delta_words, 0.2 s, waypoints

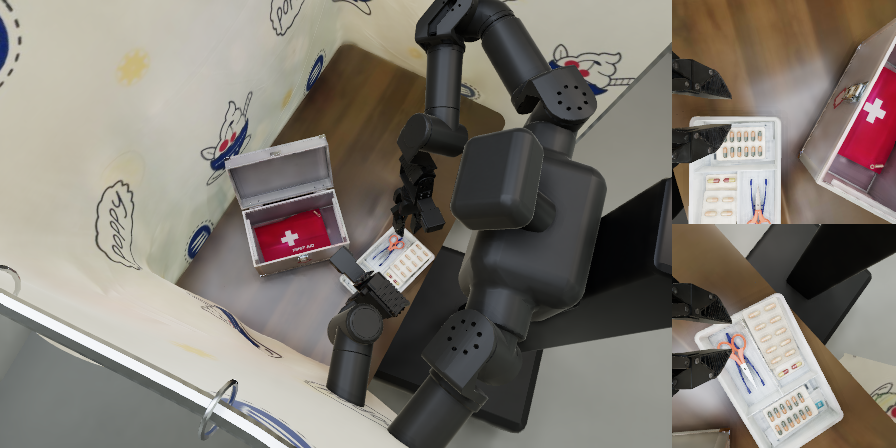R 185 1193 388, 4 96 -27, -96 -4 -28, 30. L 56 1174 206, -16 98 16, 72 0 70, 31. Camera 1292, 0 95 32, 100 0 0

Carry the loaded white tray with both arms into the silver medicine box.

R right 4 down 2 away 9 tipaway 2 ccw 9 open 1 L right 13 down 10 near 6 tipaway 0 close 1
